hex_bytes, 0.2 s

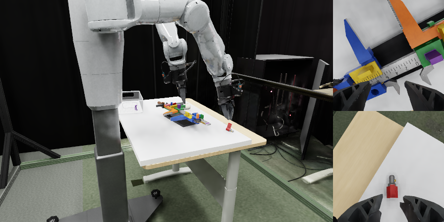R 295 353 956, 22 96 -17, -61 0 -80, 26. L 87 290 1031, 19 98 2, -4 -1 100, 40. Camera 422, 0 32 95, 100 0 0

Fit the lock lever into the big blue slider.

8088008F1800800800ADD8008008008008008007E5
